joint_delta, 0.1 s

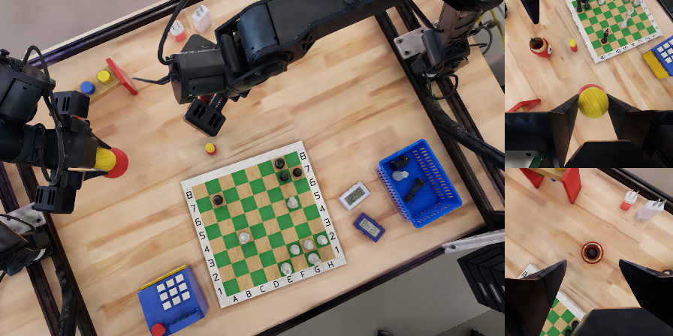R joints -8 116 97 -52 14 44, 108 -11 119, 29 28 -91, 59 -81 -6, 79. L joints 30 72 56 -61 21 57, 68 222 146, -21 -36 -91, -87 50 0, 40. Camera -115 16 704, 10 -5 -99, -42 -91 0

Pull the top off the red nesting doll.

R494540577430489522501 L500500500500500500486
